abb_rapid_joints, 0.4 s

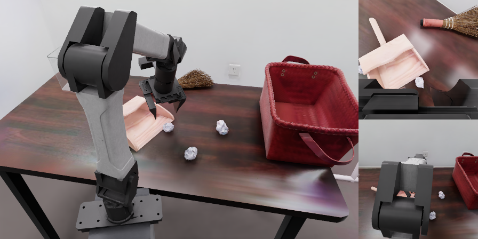R joints -28 92 64 -43 -16 -43, 294 -136 78, 42 10 -90, 30 -95 3, 70. Camera -345 -101 550, 78 -10 -62, -12 -99 0
MoveAbsJ [-28.0,91.5,64.0,-43.0,-16.2,-43.1], vmax, fine, tool0;
g_MoveTo 69.5;

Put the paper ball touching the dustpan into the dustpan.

MoveAbsJ [-28.4,92.9,62.2,-43.0,-16.7,-43.3], vmax, fine, tool0;
g_MoveTo 68.9;
